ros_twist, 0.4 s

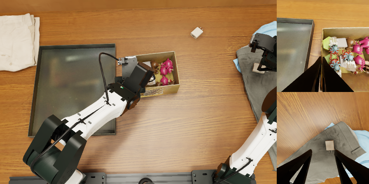R 402 -429 129, 6 12 -99, 88 -47 -1, 58. L 370 60 90, 65 5 -76, 6 -100 -1, 5. Camera 17 29 898, 34 0 -94, -2 -100 -1

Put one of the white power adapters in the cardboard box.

right_twist: {linear: {x: 0.007, y: -0.020, z: -0.039}, angular: {x: 0.02, y: 0.02, z: 0.20}}
right_gripper: {position: 0.059}
left_twist: {linear: {x: 0.000, y: 0.000, z: 0.000}, angular: {x: 0.00, y: 0.00, z: 0.00}}
left_gripper: {position: 0.000}
